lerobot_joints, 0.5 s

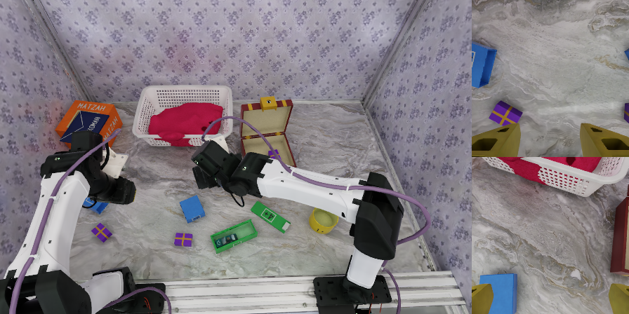R joints 59 104 86 -36 26 30, 302 60 185, 64 23 -73, 35 -94 1, 80. L joints 6 68 60 -67 4 15, 234 323 167, 26 -4 -97, -14 -99 0, 40. Camera -122 35 848, 57 -4 -82, -4 -100 2
{"right_j1.pos": 59.2, "right_j2.pos": 104.2, "right_j3.pos": 86.1, "right_j4.pos": -35.7, "right_j5.pos": 25.6, "right_j6.pos": 29.6, "right_grip.pos": 86, "left_j1.pos": 6.0, "left_j2.pos": 68.4, "left_j3.pos": 60.0, "left_j4.pos": -67.0, "left_j5.pos": 4.5, "left_j6.pos": 15.1, "left_grip.pos": 44}

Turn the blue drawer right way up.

{"right_j1.pos": 73.0, "right_j2.pos": 115.0, "right_j3.pos": 74.8, "right_j4.pos": -15.5, "right_j5.pos": 32.2, "right_j6.pos": 39.1, "right_grip.pos": 87, "left_j1.pos": 6.0, "left_j2.pos": 68.4, "left_j3.pos": 60.0, "left_j4.pos": -67.0, "left_j5.pos": 4.5, "left_j6.pos": 15.1, "left_grip.pos": 43}
